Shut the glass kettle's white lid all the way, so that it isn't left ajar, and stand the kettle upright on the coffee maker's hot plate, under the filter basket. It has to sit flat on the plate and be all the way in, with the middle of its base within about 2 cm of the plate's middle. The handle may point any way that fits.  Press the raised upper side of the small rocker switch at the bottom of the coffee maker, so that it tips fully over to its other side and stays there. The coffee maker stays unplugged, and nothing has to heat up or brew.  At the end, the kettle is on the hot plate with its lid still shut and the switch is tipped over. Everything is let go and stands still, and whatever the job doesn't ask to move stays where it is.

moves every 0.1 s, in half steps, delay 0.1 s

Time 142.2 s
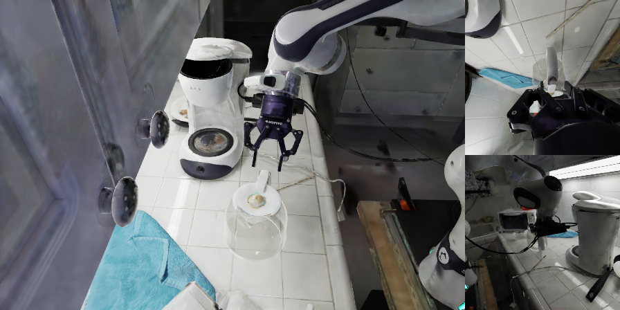C541 R521636391482575436596500473058e627533380

R492524473
R492520476
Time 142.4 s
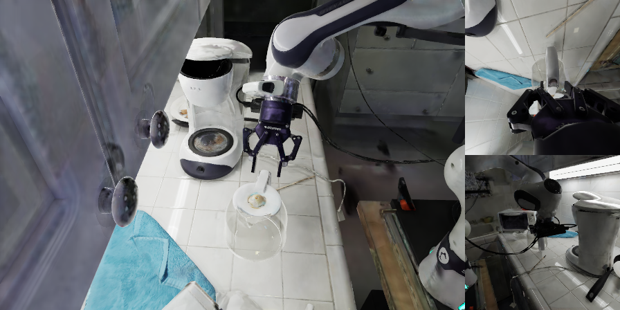C541 R521638390483575436597500474058e626533380

R494518478
R494514480
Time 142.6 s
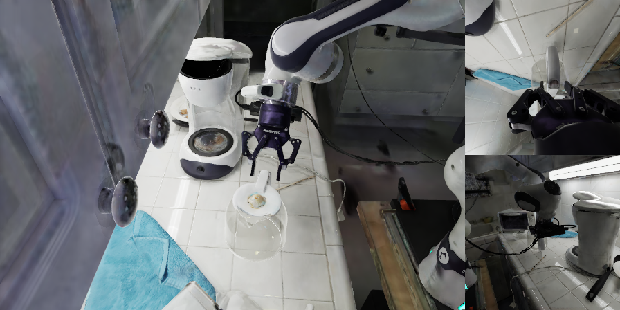C541 R520640388483576437597500474058e625533380

R495514482
R494514480
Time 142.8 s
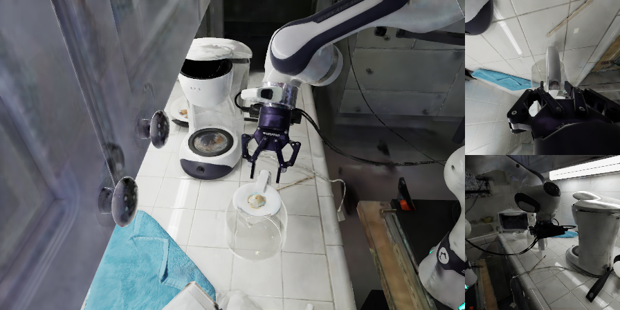C541 R520641387483576437597500475058e625533381

R494514480
R494510483496500502460
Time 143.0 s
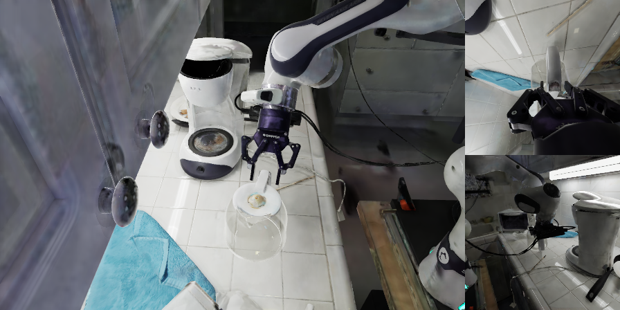C541 R520642387483576437597500474058e625533381

R497506486496500502460
R497504489497500500460
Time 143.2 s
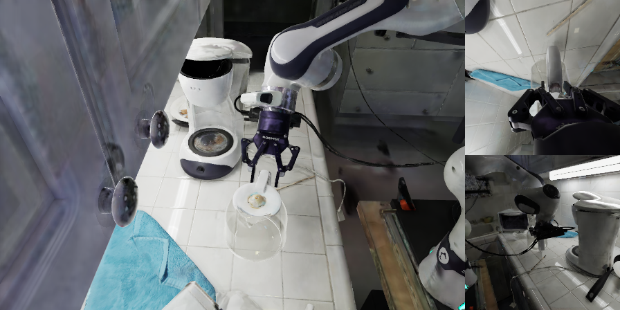C541 R520643386483575437597500474048e625533381

R497502492497500500460
R497500492497500500468
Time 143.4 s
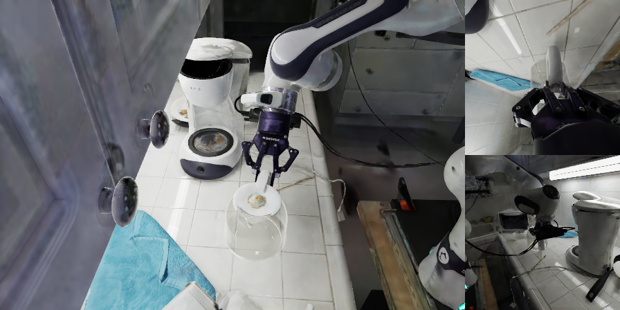C541 R520643386483575437597500474031e625533382

R497500492497500500472
R497500492497500500472
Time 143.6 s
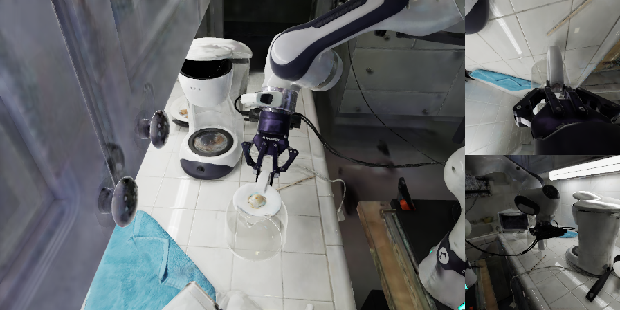C541 R520643386483575436597500474029e625533382

R497500492497500500472
R498500493
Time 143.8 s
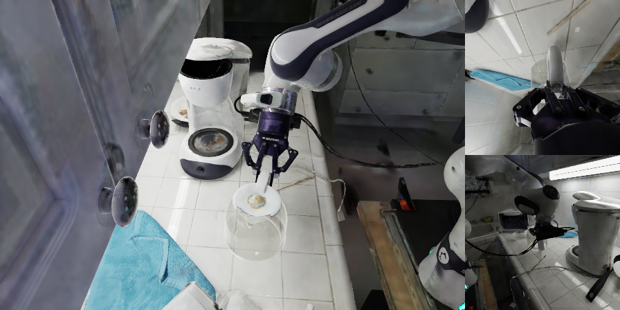C541 R519643386483575436597501474029e625534382

hold
hold
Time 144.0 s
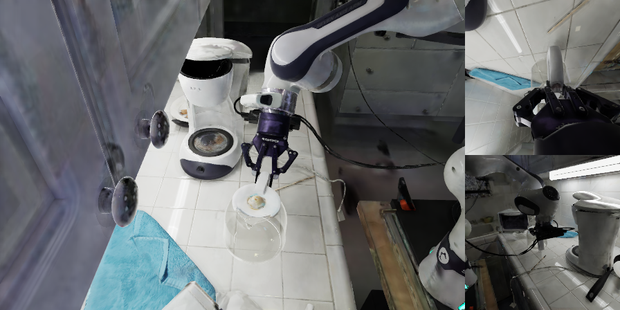C541 R519643385482574435597501474029e626534383

hold
hold
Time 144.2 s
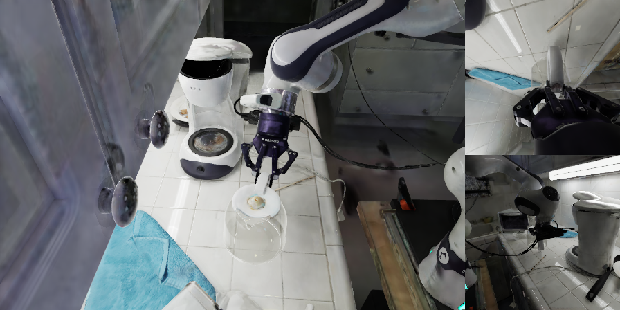C541 R519643385482574435597500474029e626534384

hold
hold
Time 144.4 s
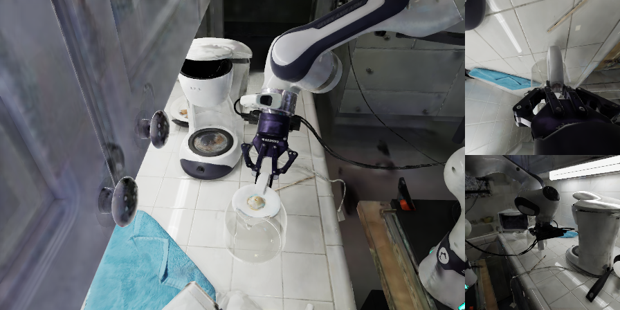C541 R519643385482574435597500474029e626534384

hold
R504484501501506499490
R507468501501510499490
R511442500500522500490
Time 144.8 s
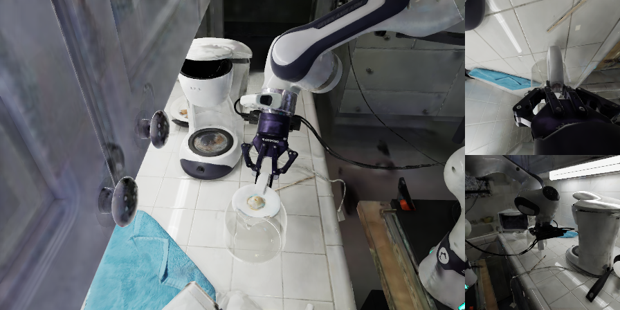C541 R519642384482574435596500473029e627534383

R515422498500530500490
R518424501497542503490
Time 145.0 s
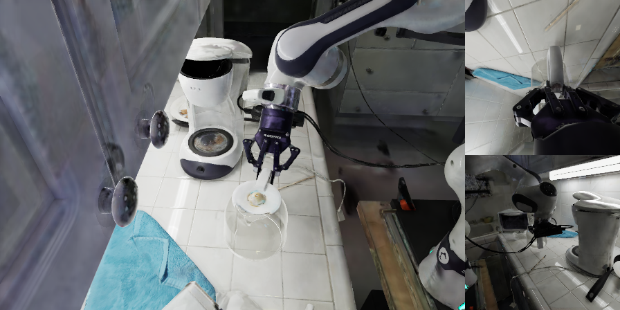C541 R520639385480575437595500469029e630533381

R519428504496548504490
R521438503493552507490
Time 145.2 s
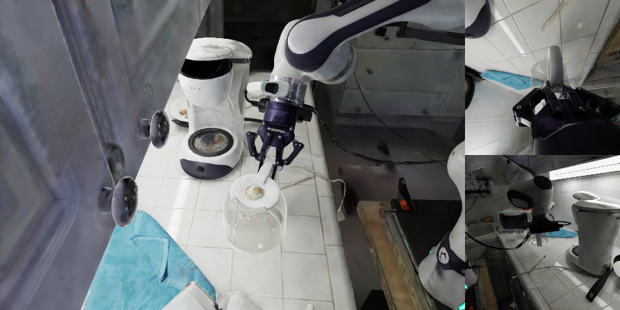C541 R520635386475577441592499460029e636532380

R523448502492554509490
R523462502493554507490
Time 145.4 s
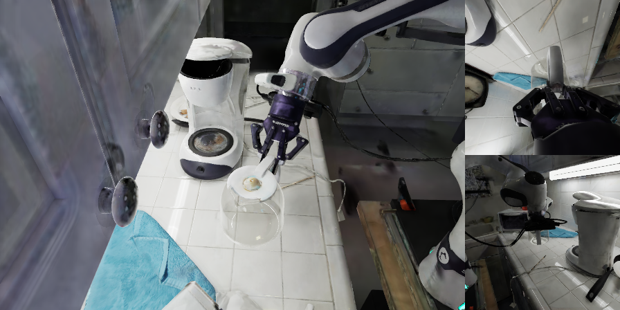C541 R521631387467577445586499448029e644533380

R523476499495554506490
R520486499496552504490
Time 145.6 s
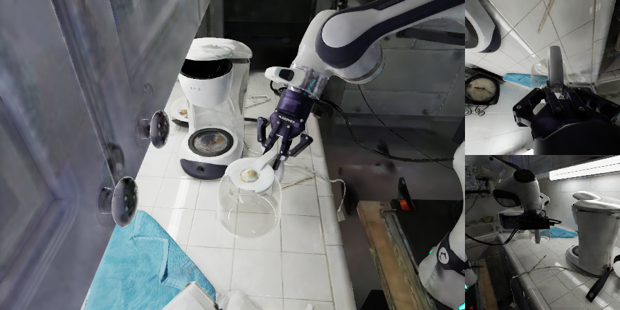C541 R522628388459576449578500437029e652534380

R518492501496552504490
R517496502497552503490
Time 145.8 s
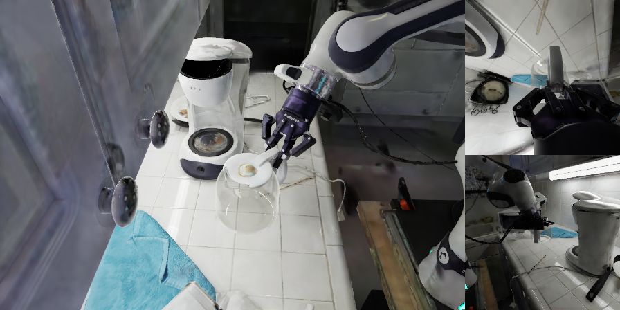C541 R522627389452575455569500427029e657535378

R516498504497554503490
R513500504497554503490
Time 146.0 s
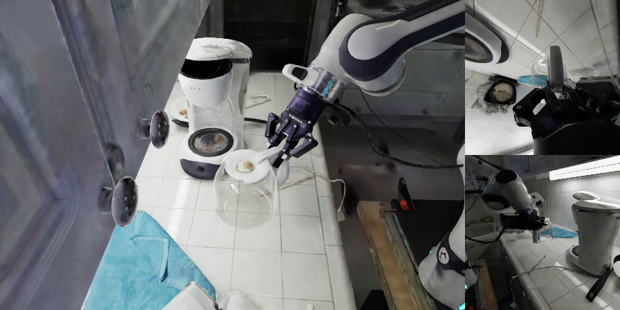C541 R523627390446575461559500419029e661536376

R512500505497556503490
R510502504497556503490
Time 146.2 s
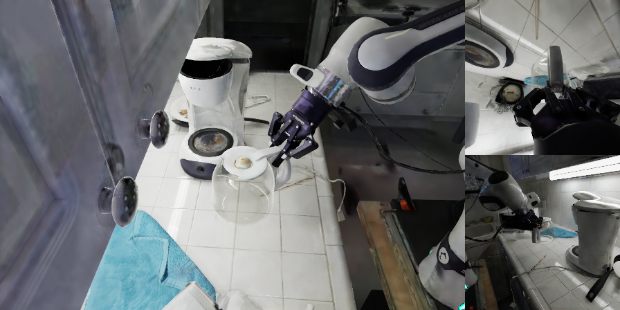C541 R523627391441575469547501412029e664536374

R509504505497556503490
R507506507499554501490
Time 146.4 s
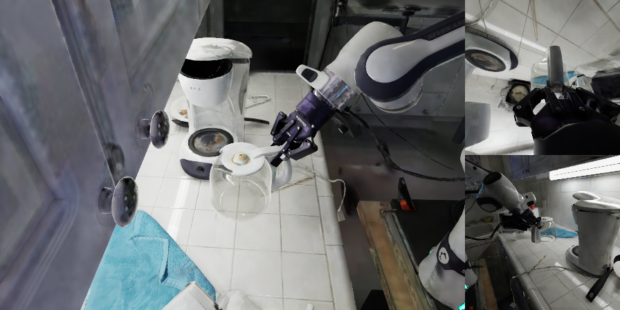C541 R523626391437574477535501406029e665536371

R505508510499554501490
R503510511499556499490
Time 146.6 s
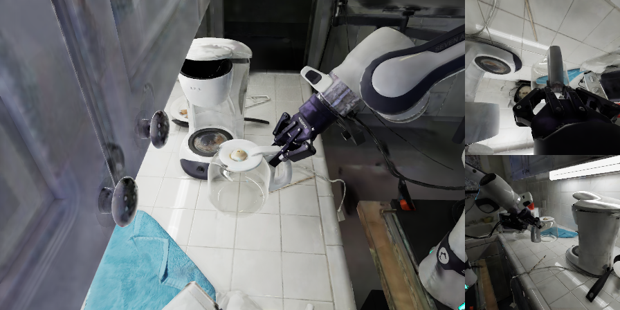C541 R522626391434573485522501403029e666535368

R500514514499556499490
R496520519500558497490
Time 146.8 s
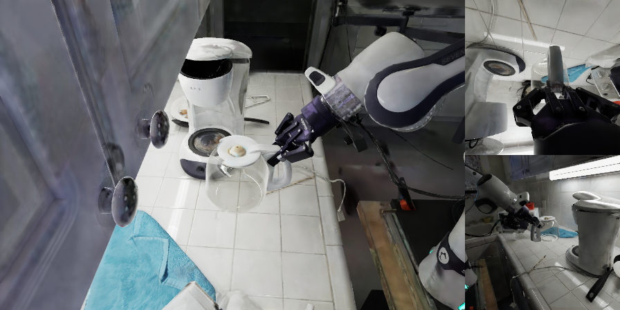C541 R522625391431572493509500400029e665535364

R495524523501558496490
R491526524501558496490
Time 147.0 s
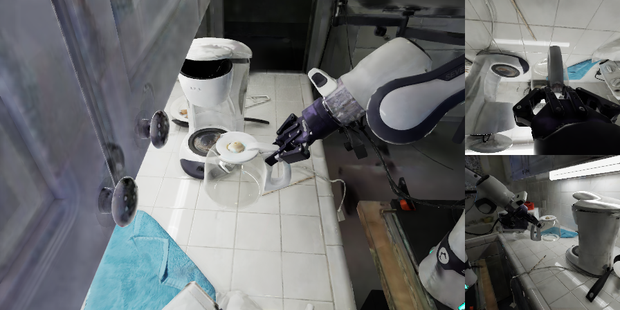C541 R521624391430572502496499400029e663533359

R488528527501558496490
R487528529500558494490
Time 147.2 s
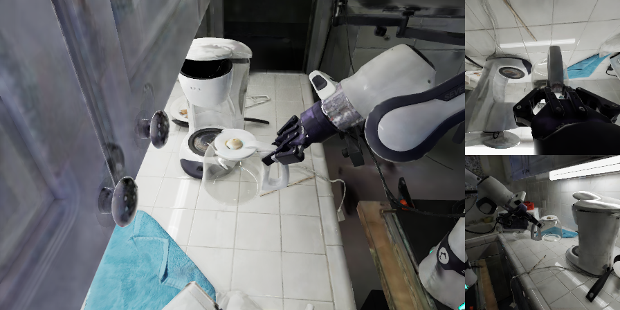C541 R520624391431572512483500402029e659532352

R483528530500558494490
R478524532498554496490
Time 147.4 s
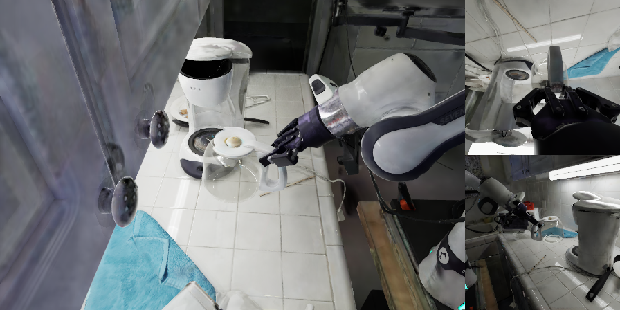C541 R519625391434572521470500405029e653531343

R477520533499550499490
R478518532499542499490
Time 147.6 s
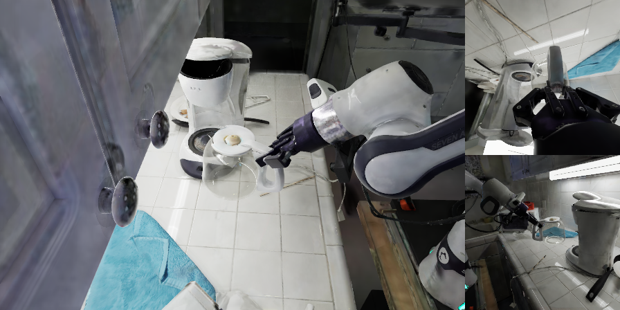C541 R518626392438572530458501409029e648532333

R483516530497538497490
R485512530497536497490
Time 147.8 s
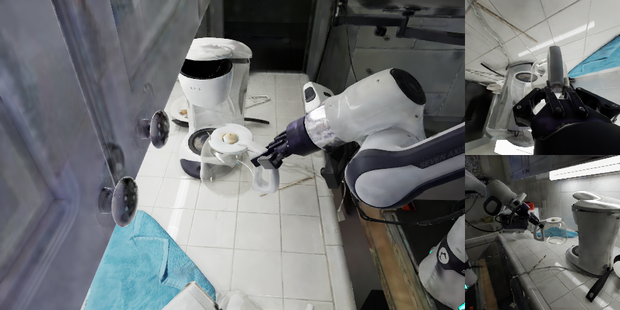C541 R515626393440572536449500414029e642533327

R488510527498534496490
R495508526500528494490e455536425
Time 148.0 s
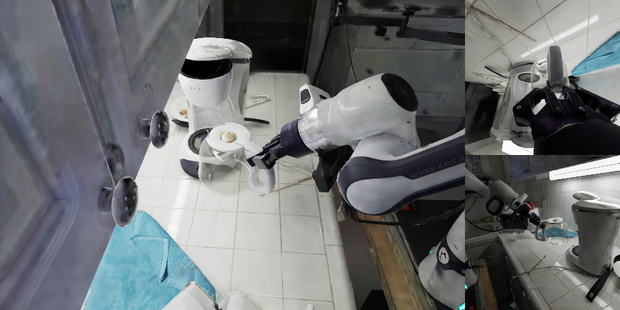C541 R514627393443572540443499418029e639534322

R502508524500520494490e467528445
R506508522500512494490
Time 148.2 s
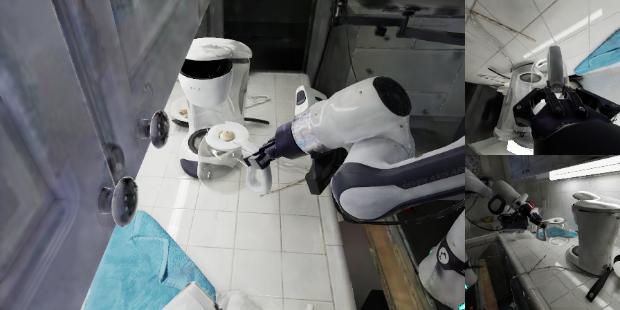C541 R512627393445572543438500421029e636536317

R508508521498510496490
R509508519497508497490
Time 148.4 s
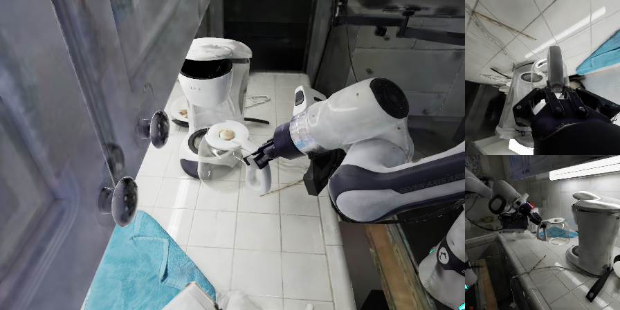C541 R512627394446572544437501422029e635538315

R508510518496508496490
R506508514497504497490
